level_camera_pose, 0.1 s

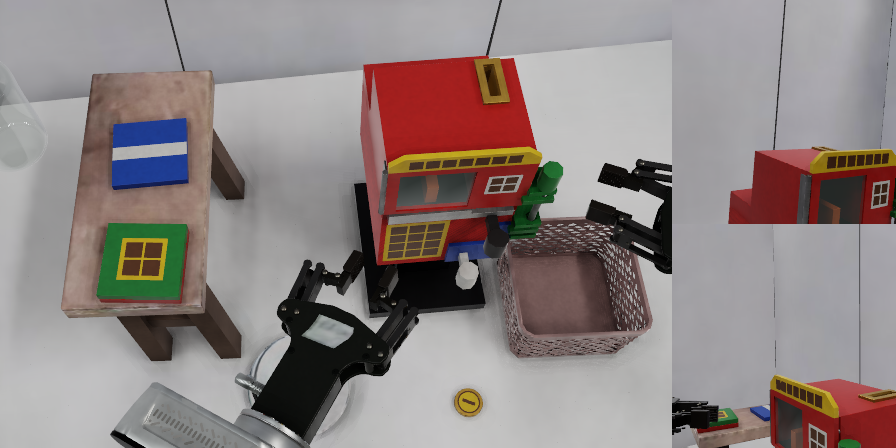R 223 552 316, -90 8 42, 42 -1 91, 32. L 25 558 246, 49 2 87, 87 -12 -48, 25. Camera 834, 0 88 47, 100 0 0
R556638329410508542542499591032 L506639312549502587587488452025

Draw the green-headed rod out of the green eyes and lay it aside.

R555638329409509541542499591032 L506639312549502587587487452024
